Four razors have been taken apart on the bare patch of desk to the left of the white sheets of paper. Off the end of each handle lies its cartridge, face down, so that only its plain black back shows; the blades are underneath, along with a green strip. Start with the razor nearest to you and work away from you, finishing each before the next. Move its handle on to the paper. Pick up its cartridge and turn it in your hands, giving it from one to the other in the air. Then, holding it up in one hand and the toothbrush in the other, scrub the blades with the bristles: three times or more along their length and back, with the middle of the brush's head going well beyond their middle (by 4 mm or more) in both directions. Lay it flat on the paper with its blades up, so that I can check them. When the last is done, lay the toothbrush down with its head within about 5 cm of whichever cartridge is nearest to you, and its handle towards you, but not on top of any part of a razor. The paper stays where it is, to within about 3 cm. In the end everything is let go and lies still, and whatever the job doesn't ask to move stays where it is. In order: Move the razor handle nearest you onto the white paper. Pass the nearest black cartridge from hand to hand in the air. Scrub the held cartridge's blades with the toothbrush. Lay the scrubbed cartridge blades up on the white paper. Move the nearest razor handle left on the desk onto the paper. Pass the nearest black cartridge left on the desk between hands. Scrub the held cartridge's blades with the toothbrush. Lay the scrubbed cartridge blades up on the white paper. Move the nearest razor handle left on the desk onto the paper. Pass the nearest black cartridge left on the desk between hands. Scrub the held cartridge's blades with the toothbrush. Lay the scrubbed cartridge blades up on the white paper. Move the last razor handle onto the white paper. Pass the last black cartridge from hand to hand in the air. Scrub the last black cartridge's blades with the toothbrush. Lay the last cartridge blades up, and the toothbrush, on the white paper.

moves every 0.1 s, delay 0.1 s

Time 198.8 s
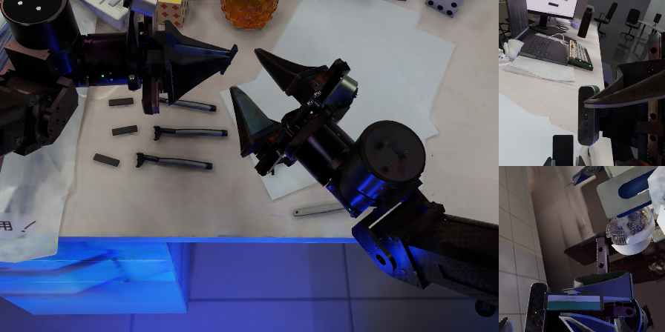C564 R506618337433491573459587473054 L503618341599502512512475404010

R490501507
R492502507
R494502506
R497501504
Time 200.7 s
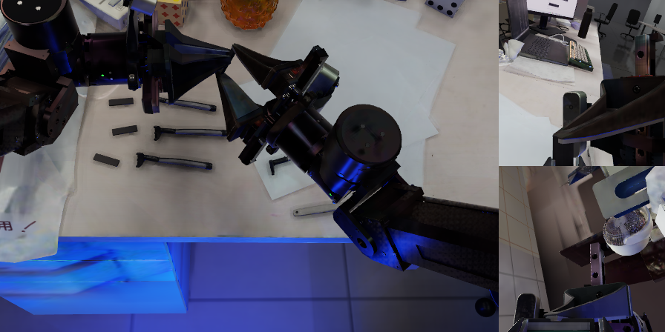C564 R502618341432492573459587471037 L503617342599502512512474404012

L500500500500500500515
hold
hold
hold
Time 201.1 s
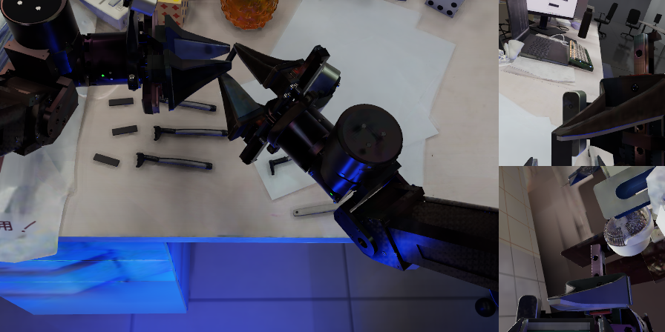C564 R502618341432492573459587472037 L503617342599502512512475404029

hold
R504502500 L496500499
R509504500 L492500499
R520505503505497495490 L489504497500500503500
R529504505509495490490 L488509494501501505500
R535501507516492483490 L494518490502501509500
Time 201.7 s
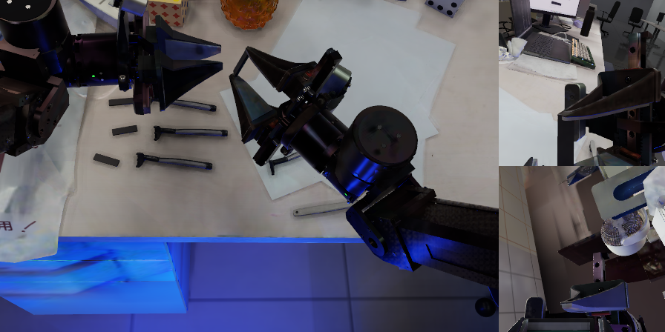C564 R508620341430492571462589473037 L500618341599504513513475404029

R537499508521489478490 L501526488503502512500
R538501507523487475490 L505530487504502514500
R538501507523487474490 L505531488504501514500
R537501507523486474490 L510528488505501513500
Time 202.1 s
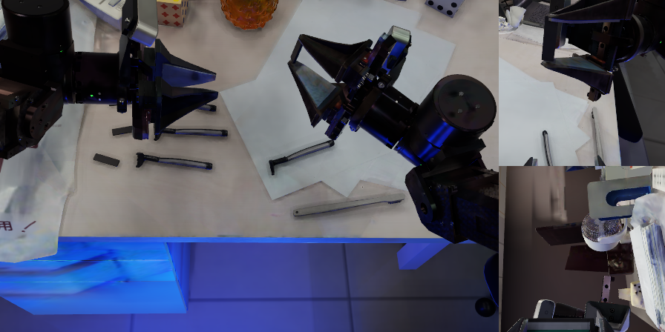C564 R524619346421494561489599495037 L499627337598518511515480403029

R537502507523486474490 L516527488505501512500
R537504507522487475490 L526526487504501511500
R536507507521487475490 L532526488503501510500
R530509504522487475490 L535527488502501510500
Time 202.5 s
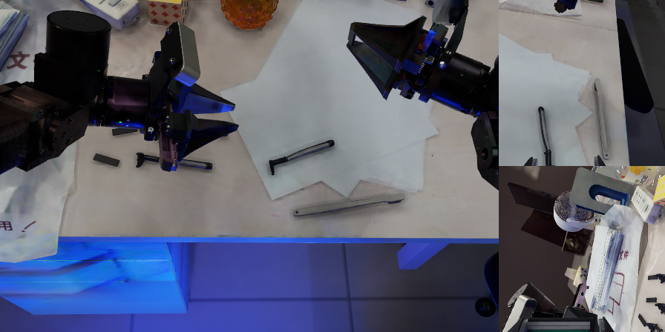C564 R540617350412505548519595525037 L507636332594532511515488402029

R524512501521486475490 L535526489502500509500
R520514498521486475490 L536524490503500509500
R519516496521487475490 L536524491503500508500
R519516495521486476490 L536523491503500508500
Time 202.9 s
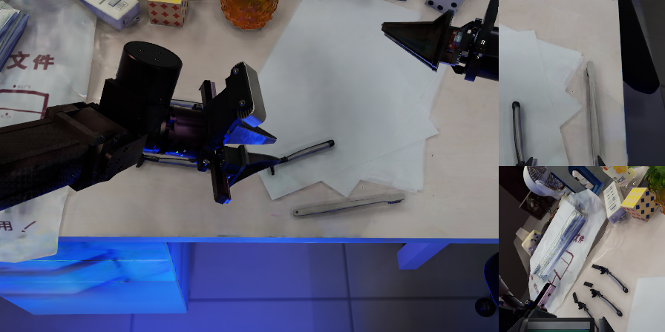C564 R549619353410520539539577551037 L519645327590542510515491402029

R520514496522486476490 L536523491503500508500
R520513496522487475490 L536522491503500508500
R520512497522487475490 L535523490502499508500
R520511498521487476490 L533523493501499507500
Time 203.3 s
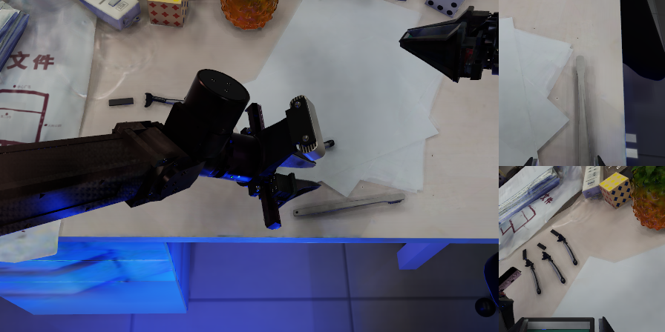C564 R557623353414540532548539579037 L534655322585552511514497401029

R520511498521487476490 L531521496501499505500
R516509497516489481490 L522516500
R511507498511492487490 L516511500
R505505497504496494490 L509504502
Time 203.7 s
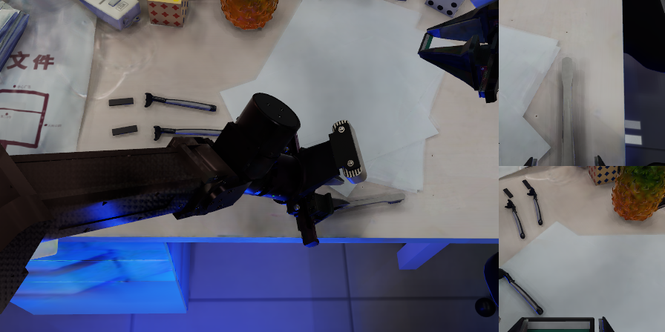C564 R564625353422554533542506591037 L544662320581557511514500401029

R501503497 L505500501
R500502497 L503499501
R500501497 L503500501
R499501497 L503500501
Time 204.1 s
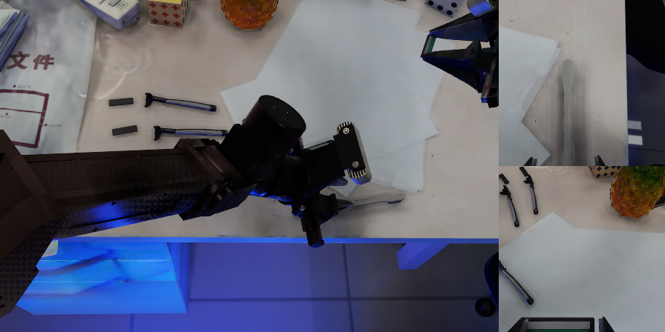C564 R565626353424556533539498592037 L545663320581557512514500401029

R499501497 L503500501
R500501498
hold
hold
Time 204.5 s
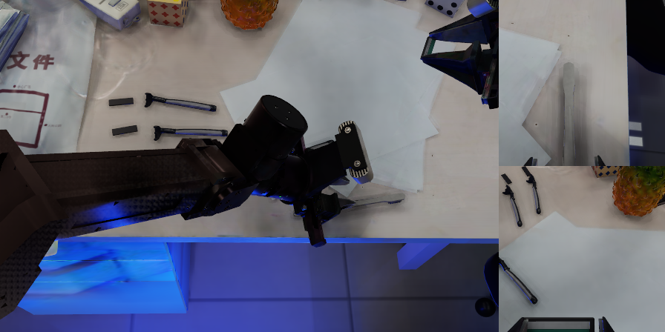C564 R565627353424557532539500592037 L546663321581557512515500401029

hold
hold
L508510501
L517520502500499499500
L518525501
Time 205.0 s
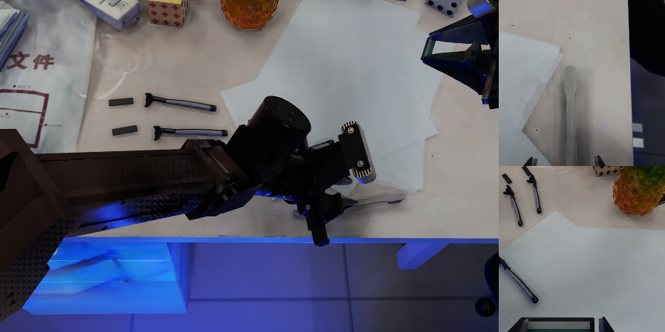C564 R565627352424557532539501592037 L548665321582556512515500401029

L515522502
L510515503
L506512503
L504507502
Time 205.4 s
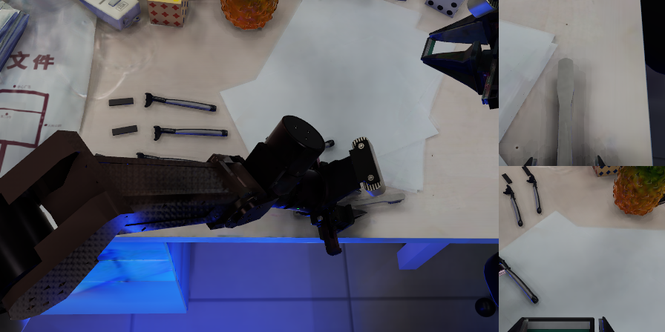C564 R565627352424557532539501592037 L553674321582556513516500401029

L502505501
L499505499
L498505498
L498505498
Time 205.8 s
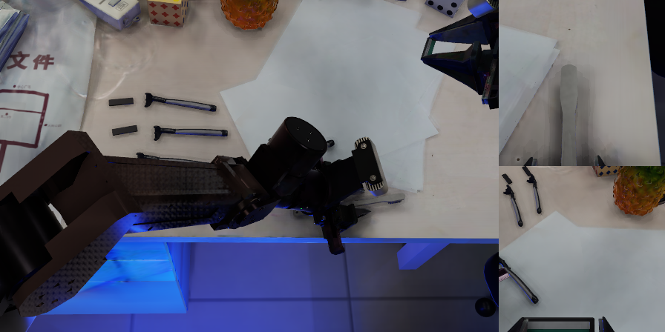C564 R565627352424556532539501592037 L554674322583555513516500401029

L498505498
L498505498
L498505498
L498504498
L498504499
L498504499
L498504499
L498504499
L498504499
L498503499
L498503499
L498503499
L499503499
L498503499
L499503499
L499503499
L499503499
L499502499
L499502499499499501471
L499502500499499501471
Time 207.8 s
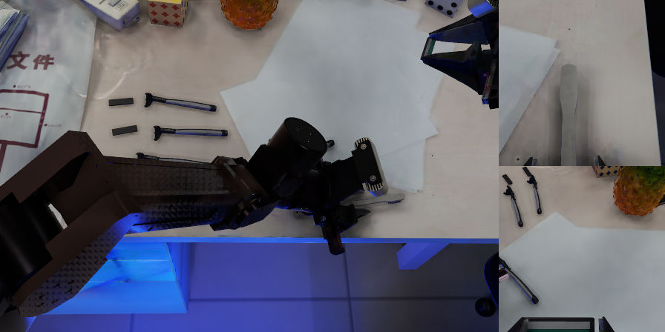C564 R565627352424556532539501592037 L554674323582555514516501401022

L500501496499501501485
L501501495499501500491
L501501495499501500491
L501501495499501500491
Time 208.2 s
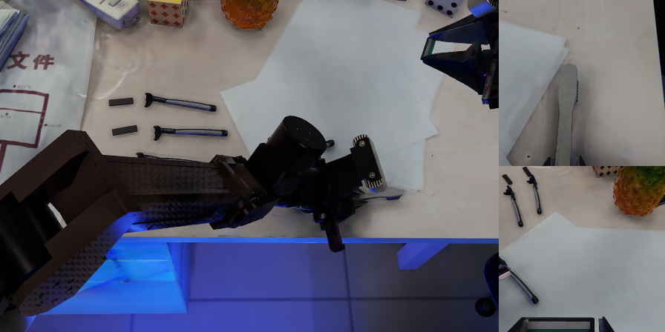C564 R565627352424556532539501592037 L554674323582555515518501402010

L499495495
L496489495
L489476497
L484464503501501499491
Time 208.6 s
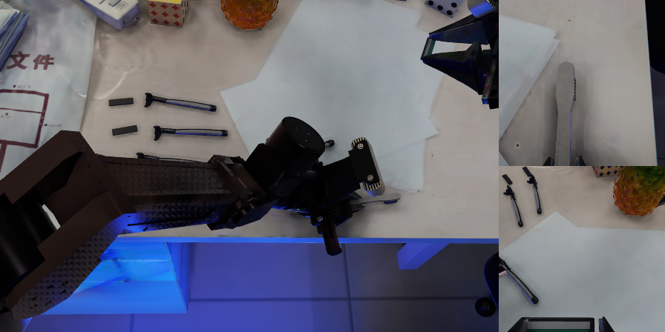C564 R565627352424556532539501592037 L552674321581558512516498401010

L476455514504503497491
L471447523506504495491
R493502497500498499490 L466447527507505494491
R487505495500496499490 L463450526507507494491
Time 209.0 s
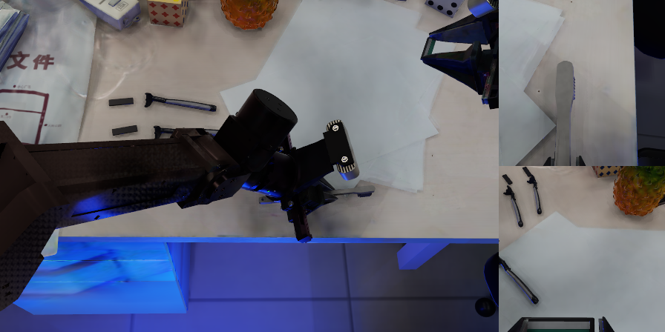C564 R565627352424556532539501592037 L539666323578563507514494401010

R475509490500492497490 L463452524508508495491
R467511487500489496490 L463451524508508495491
R463513485500488495490 L463449524509508495491
R464515485500489494490 L461451524508508495491
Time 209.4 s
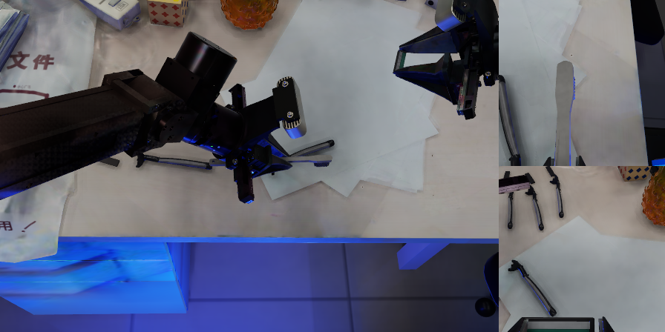C564 R557629349422557524530502595037 L524657328577563501508492401010

R464515486501489494490 L461453524508508496491
R464515486501489494490 L461454523509508496491
R466515487501490495490 L474457521509507496491
R467514489501491495490 L486461520508506496491
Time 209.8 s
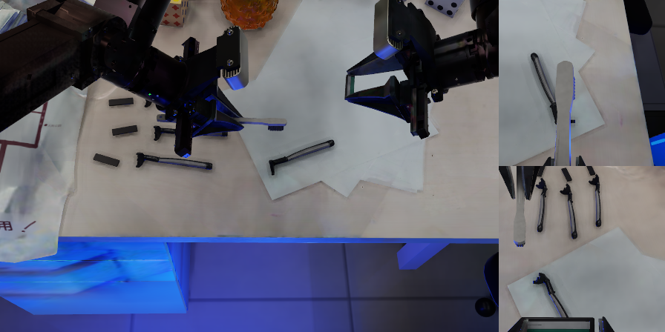C564 R540636342422562509512501599037 L506643336577563495500493400010

R472512494501495496490 L499470516507504496491
R476512499500498497490 L505475513507502495491
R485510502 L506480511508501495491
R490508503 L506482510508501495491
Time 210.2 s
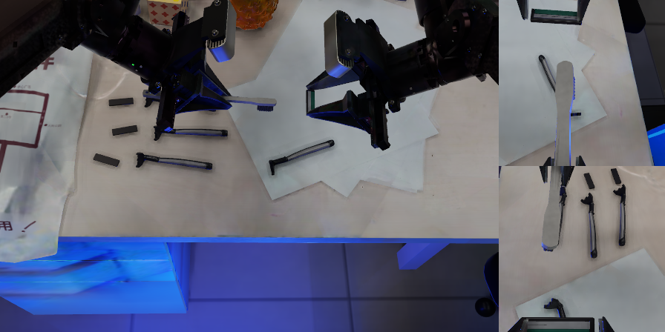C564 R529639339423563503504500600037 L503637339577563492496492400010

R496505502 L505483510508501495491
R499504502 L505483510509501495491
R501504501 L505483509509501495491
R501504501 L505483510509501495491
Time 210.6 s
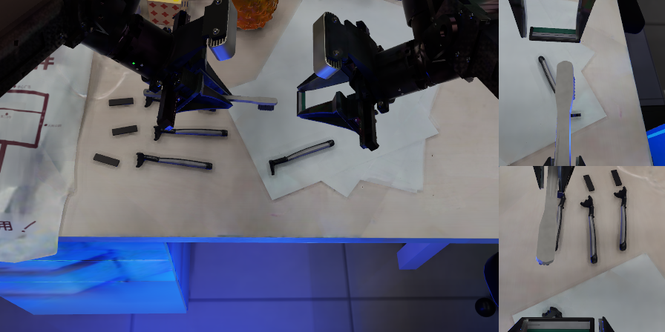C564 R527640340423563503505500600037 L503637340577563492496492400010

R501503501 L504485508507501496491
R501503501 L502490504505500497491
R501502501 L501495502
L500498502
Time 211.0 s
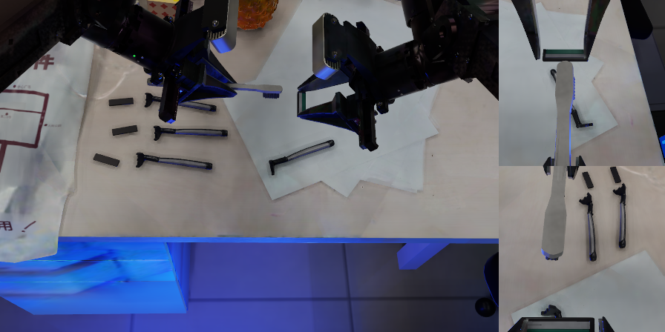C564 R527641340424564504505500600037 L505633341580560496495499400010

hold
hold
L506500500502500501491
L513499500505499502491
L519503500507499504491
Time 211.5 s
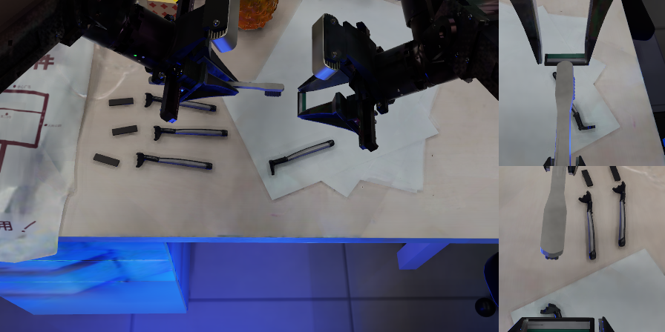C564 R527641340424565504505500600037 L506633342580560497495501400010

L519506501508498504491
L515509502508497504491
L513509503508497504491
L508507504506498503491
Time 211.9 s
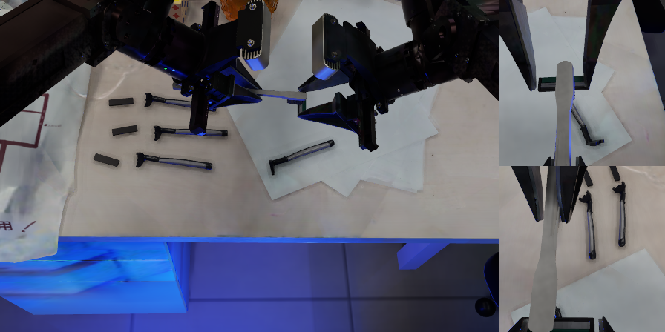C564 R527641340424565504505500600037 L513635341577564502495510401010

L504507503503498501491
L500507505
L500505506
L500504508
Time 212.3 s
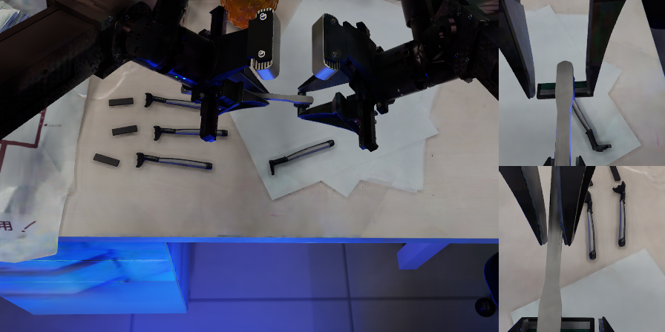C564 R527641340424565504505500600037 L515637341577564505496513401010

L499505510
L499504510
L499503508
L499503504
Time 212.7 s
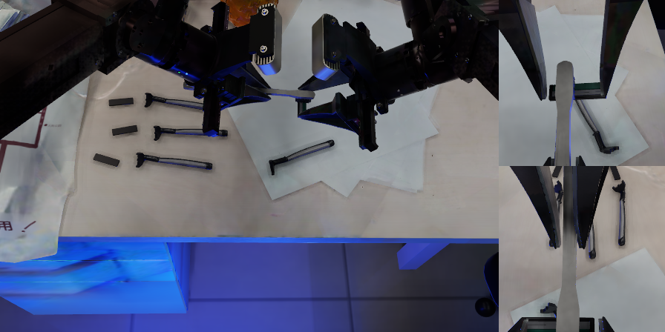C564 R527641340424565504505500600037 L515638343577564505496513401010

L499503502
L500503501
L500503501
L500503501
L499503501
L499503501
L499503501
L499503501
L499502501
L499502501
L499502501
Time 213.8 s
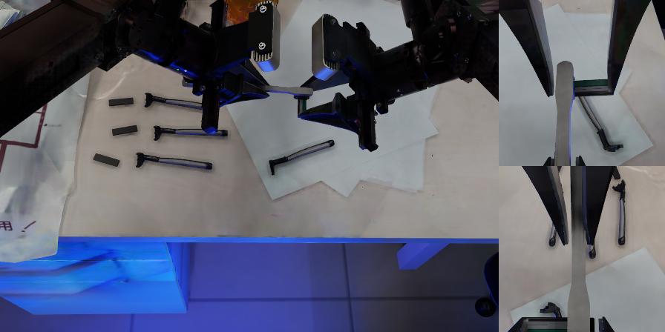C564 R527641340424565504506500600037 L515638344577564506496513401010

L499502501
hold
L500502499
L499503498
L499502493
R498498499 L498502488
R499498500 L498501485
R499498501 L499502484
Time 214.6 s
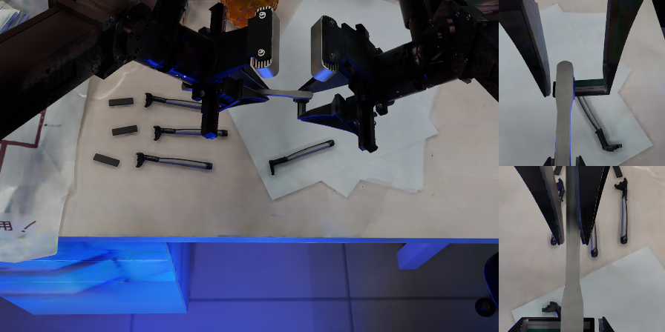C564 R527642340425566503505501600037 L515638343577564507497515401010

R500498502 L499502487
R500498502 L499502489
L500502494
L500502497
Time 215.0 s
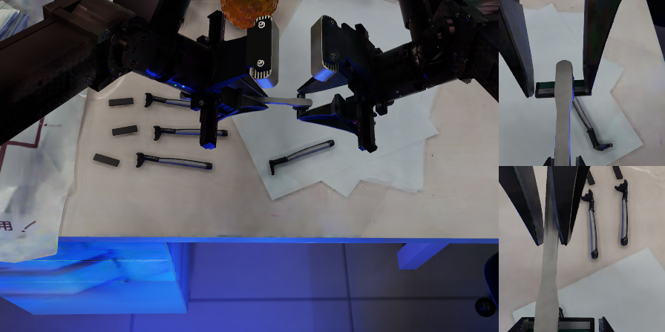C564 R527641340424565503505501600037 L514638340577564508497516401010

L500502502
L500502505
L500503508
R499501498 L499503510
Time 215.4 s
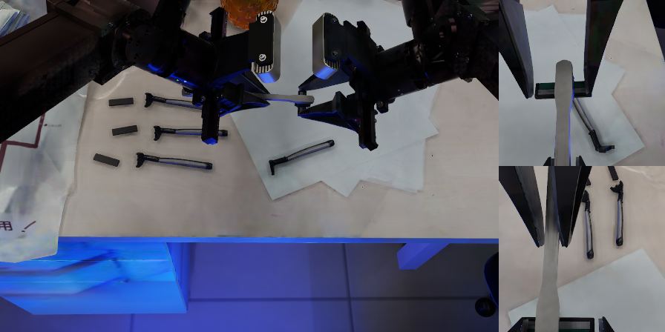C564 R527641341424565505506500600037 L515638341577564507497514401010

R499501498 L499502509499500502491
R499500497 L499502506
R499500498 L497503501
R499501498 L497503498
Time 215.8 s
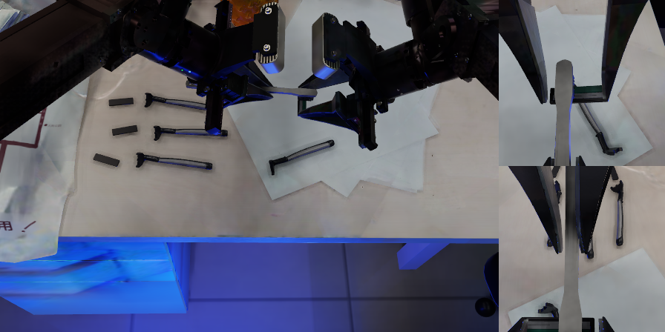C564 R527641341424565505506500600037 L516638344577564505495514401010

L497503493
L496502490
L495502489
R502500502 L497502486
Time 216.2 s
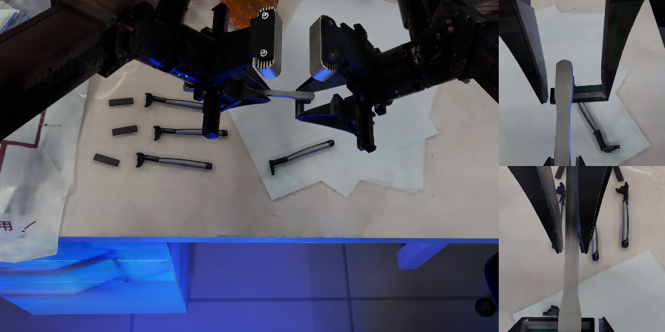C564 R526641339424565503505501600037 L515638342577564506496515401010

R502500502 L498502487
R502500502 L499502489
L499503493
L500503497
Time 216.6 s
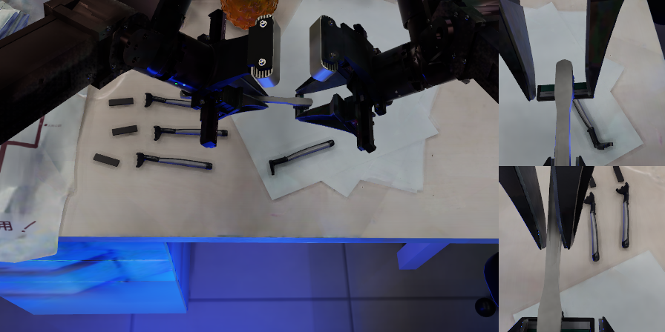C564 R526641339424565503505501600037 L514638340576564508497516401010

L500503501
L500503505
L499503508
L499503510
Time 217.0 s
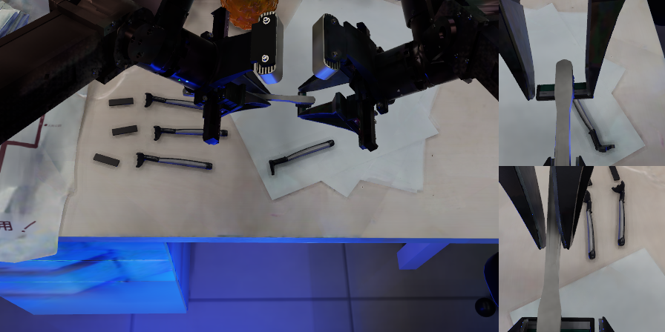C564 R527641340424565504506500600037 L515638341576565506496514401010

R499500498 L499502509
R498500498 L499502506
R498499498 L498501501
R498499498 L498502497
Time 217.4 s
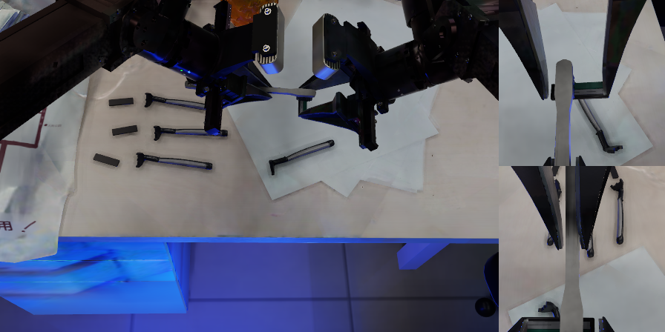C564 R527641340424565504506500600037 L516638344576565506496514401010

R499499498 L498502493
L497501490
L497501487
R501499502 L498501485
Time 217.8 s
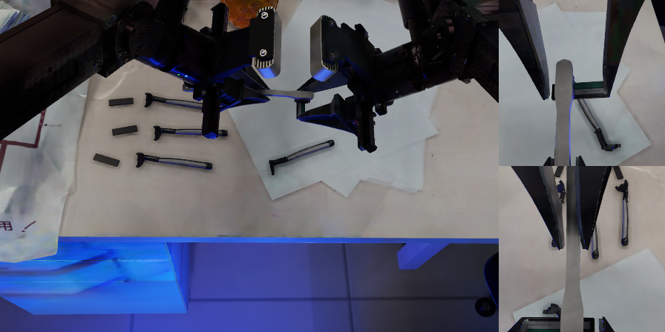C564 R527641340424565503505501600037 L515638343576564507496515401010

R501500502 L499502487
R501500502 L499502489
R501500502 L499502493
L499502497
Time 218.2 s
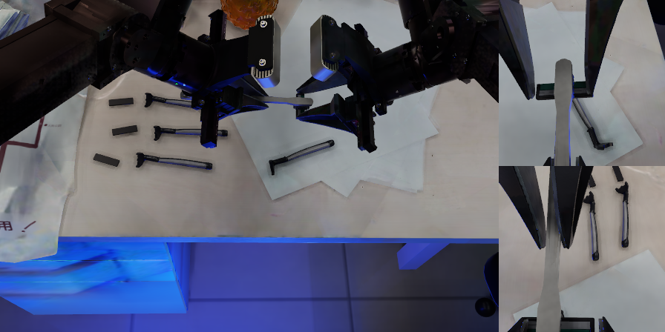C564 R527641340424565503505501600037 L515638340576564508497516401010

L500502502
L500503506
L499503508
R499501498 L499502510499500501491
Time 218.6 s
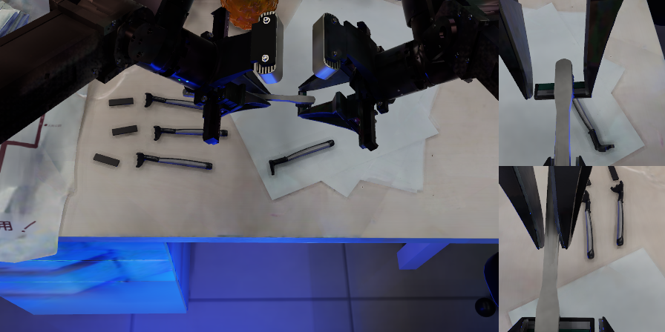C564 R527641341424565505506500600037 L515638341576565506496514401010

R499500498 L499502509
R498500498 L499502506
R498500498 L498501501
R499500498 L498501497
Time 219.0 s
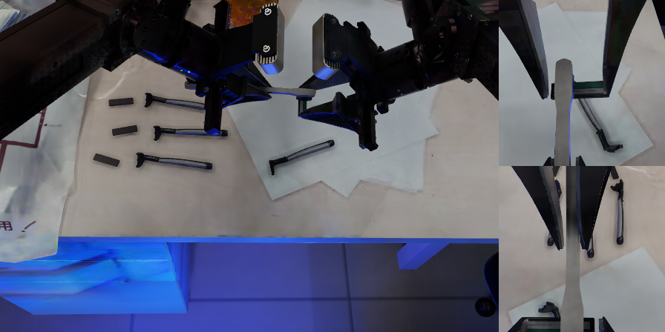C564 R527641340424565505506500600037 L516638344576565506496514401010

L498502493
L497501490
L498501487
R501500502 L498501484
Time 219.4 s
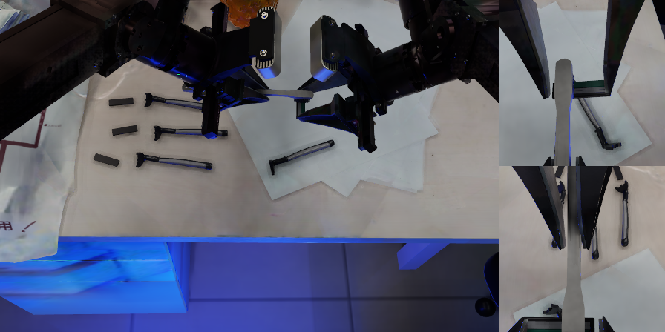C564 R527641340424565503505501600037 L515638343576565507496515401010

R501500502 L499502486
R501500502 L499502489
R501500502 L500502494
R501500502 L500502497
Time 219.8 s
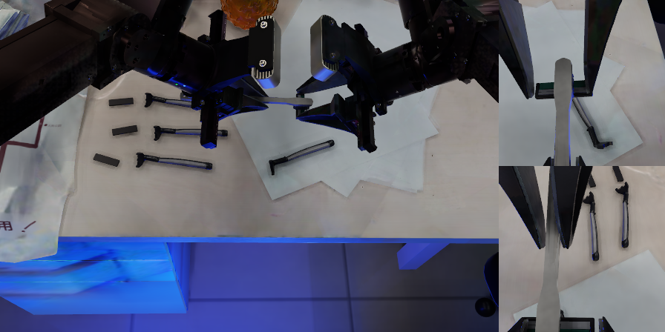C564 R527641339424565503505501600037 L514638340576565508497516401010

L500502502498500502491
L500502506
L500503508
R499501498 L499503510
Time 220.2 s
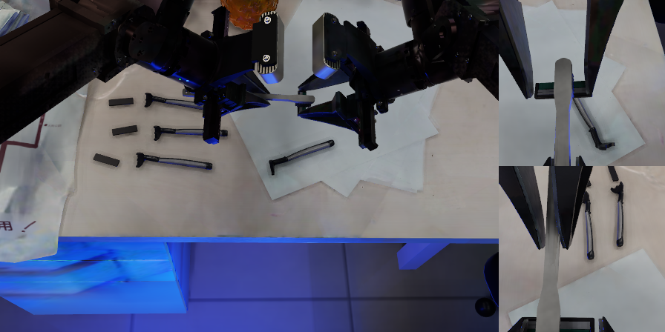C564 R527641341424565505506500600037 L515638341575566507496515401010

R499500498 L499502508
R499500498 L498502506
R499500498 L497502500
L497502496
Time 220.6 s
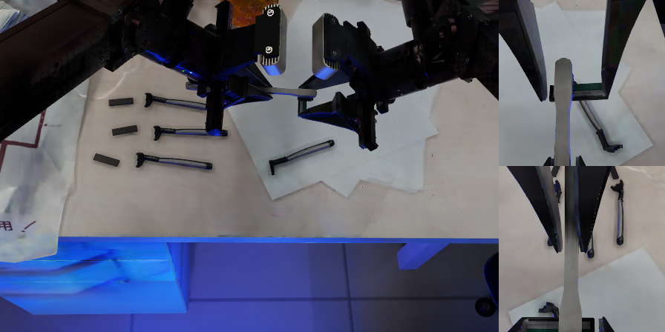C564 R527641340424565504506500600037 L516638344575565506495514401010

L497502493
L497501491
L496501493
L498502495
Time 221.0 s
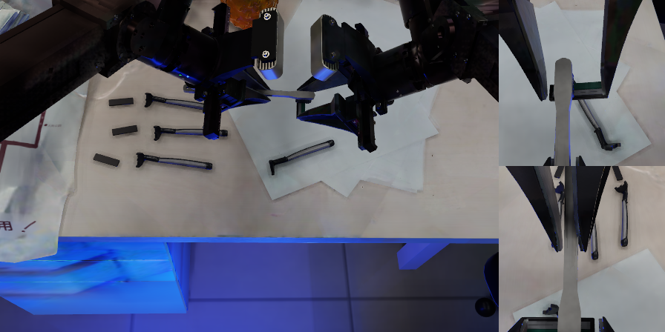C564 R527641340424565503505501600037 L515638343576565507496515401010

L498502496
L498502496
L498502496
L499502496
L499502496
L499502497
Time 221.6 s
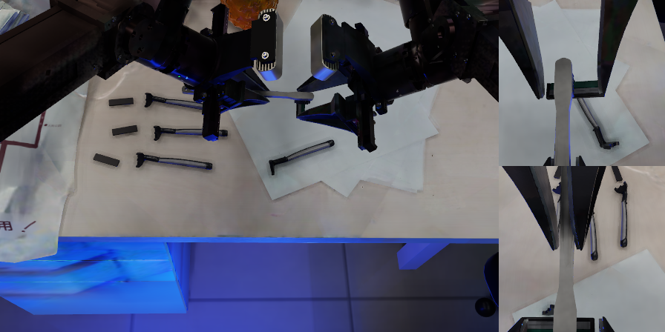C564 R527641340424565503505501600037 L515638342575565507496515401010

L499502498
L500502498
L500502498
L500502498
L500502499
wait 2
L498496500
L496491500
L486488498
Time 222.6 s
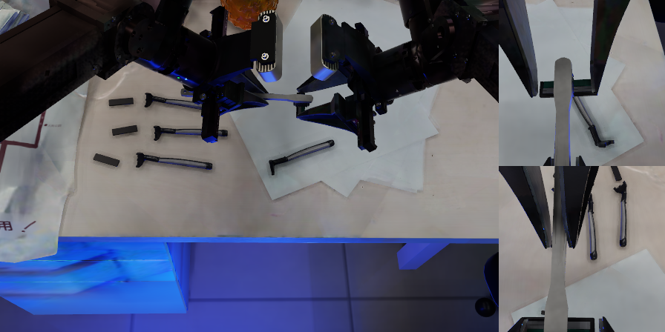C564 R527641340424565504505500600037 L514638341574566506496513401010

L476487498
R507505502499506499490 L473499492502499498491
R513511505499512499490 L476511486503497496491
R526521512498524498490 L487521481506496493491
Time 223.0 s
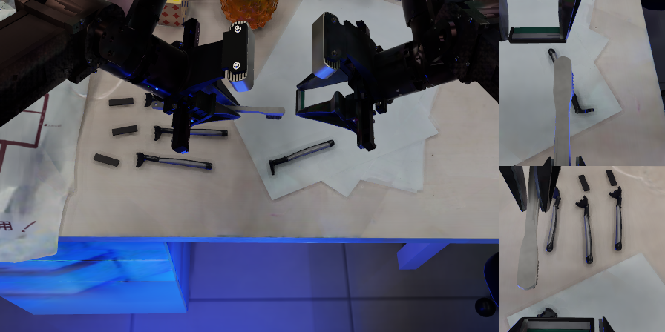C564 R527640340423563505506499600037 L506640337572570504498508400010

R535527518498532498490 L495524480508494492491
R540529523499537497490 L498527480508493492491
R540529525499539498490 L499527481507492491491
R540528525499539498490 L500524488507493491491
